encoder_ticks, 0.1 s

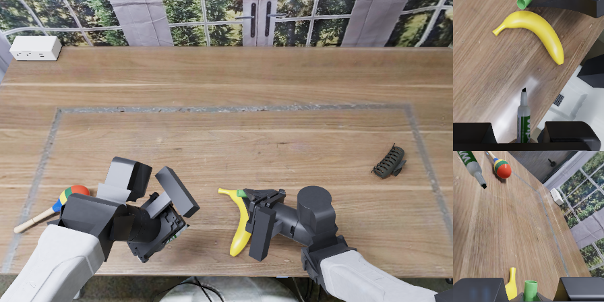R joints 14 106 44 38 -40 -63, 430 -59 82, 52 79 -31, 69 -18 70, 14. L joints -16 97 78 -54 16 37, 318 132 116, 18 -35 -92, -83 -55 4, 14. Camera 151 -4 765, 50 -1 -87, -4 -100 -1
2210,3250,2554,2475,1596,1331,14,1860,3148,2930,1432,2235,2470,14

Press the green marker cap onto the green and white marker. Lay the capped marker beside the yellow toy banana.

2195,3196,2433,2706,1437,1059,0,1856,3151,2948,1448,2215,2452,0
